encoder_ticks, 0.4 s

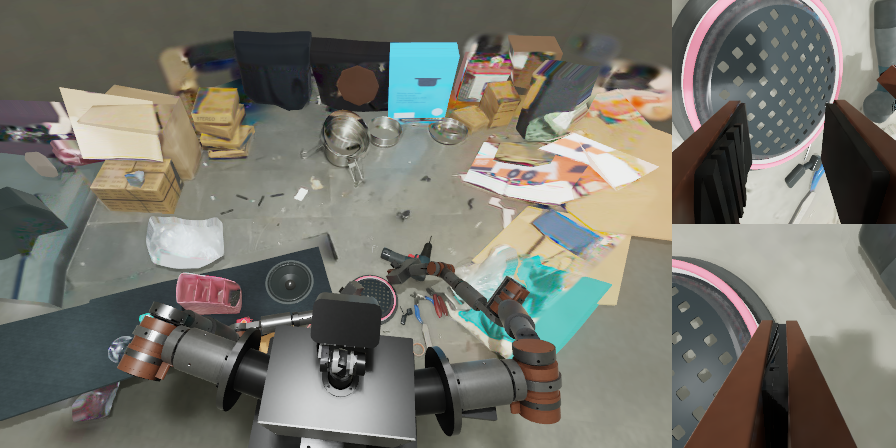R joints -53 69 37 -42 78 34 -39, 574 -200 90, 32 46 -83, 73 -68 -10, 0. L joints -98 -104 150 -72 22 58 -131, 410 -43 151, 46 -37 -81, 62 -52 59, 28. Camera -193 10 1540, 57 4 -82, 9 -100 2
1444,2834,2469,1568,2940,2438,1606,0,932,863,3754,1227,2303,2707,560,28

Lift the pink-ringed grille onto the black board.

1444,2834,2469,1568,2940,2438,1606,0,937,862,3759,1259,2320,2679,534,27
